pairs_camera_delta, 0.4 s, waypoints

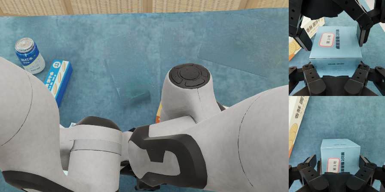R 76 157 793, 0 59 81, 7 81 -59, 85. L 53 180 820, 78 25 57, 7 88 -47, 68. Camera 845, 0 -47 -88

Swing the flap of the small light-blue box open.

R: position x=+1 y=-10 z=-10 rotation rx=+0.2 ry=+0.1 rz=-0.1 | L: position x=+0 y=-1 z=+0 rotation rx=+0.0 ry=+0.0 rz=+0.1 grip=-1
